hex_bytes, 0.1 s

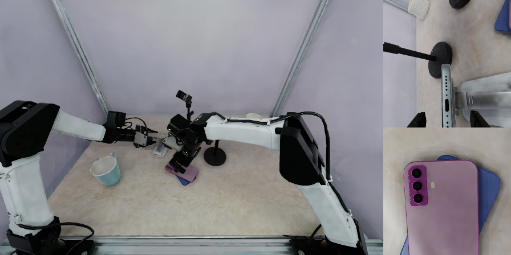R -42 503 376, -28 95 16, 50 0 87, 91. L -187 485 516, 83 43 36, -15 79 -59, 44. Camera 575, 0 64 77, 100 0 0

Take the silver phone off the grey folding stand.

7FF7FF807800800800000800800800800800800867
